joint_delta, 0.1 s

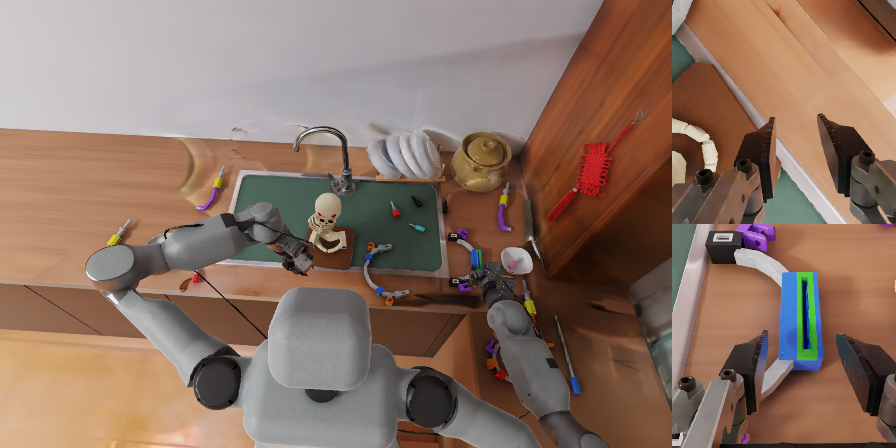R joints -123 23 76 117 80 -25 14, 468 -479 44, 79 -6 -61, -5 -100 2, 48. L joints 134 37 -106 -115 -25 17 67, 391 85 104, 5 -31 -95, -78 58 -23, 27. Camera -163 -35 1227, 55 3 -84, 6 -100 0

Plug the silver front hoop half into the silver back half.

R496498502500503503501499 L501636498563512490524499
